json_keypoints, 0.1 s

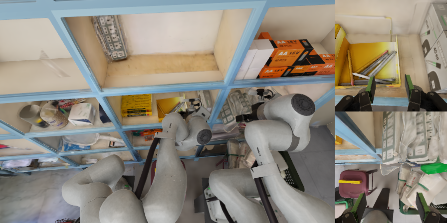R 283 -380 259, 38 4 -93, 9 -100 0, 87. L 413 -102 126, 77 14 -62, 17 -98 0, 57. Camera -128 -15 984, 53 3 -85, 3 -100 -1
{"right": {"points": [237.7, -384.3, 369.8, 277.8, -326.8, 258.7, 287.8, -433.3, 258.7]}, "left": {"points": [320.1, -118.5, 200.5, 419.3, -139.6, 125.8, 405.9, -64.0, 126.0]}}

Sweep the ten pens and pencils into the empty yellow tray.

{"done": true}
